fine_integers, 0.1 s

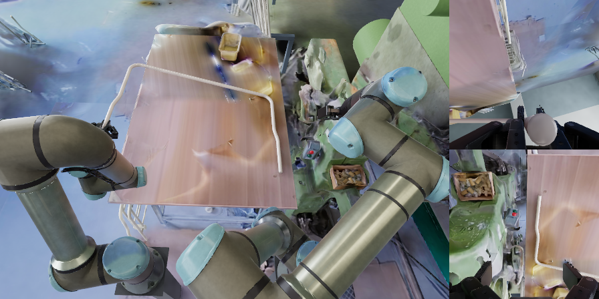R 374 -337 462, 48 1 -88, 0 100 1, 88. L 530 493 206, 90 11 -41, 0 96 26, 18. Camera -167 2 1084, 56 0 -83, 3 -100 2
37406,-33684,46191,15,26399,76,8759,52999,49316,20625,1732,19981,2671,1782

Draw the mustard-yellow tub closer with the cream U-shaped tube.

37406,-33683,46191,15,26399,76,8760,53989,49006,21930,1845,19862,2778,0
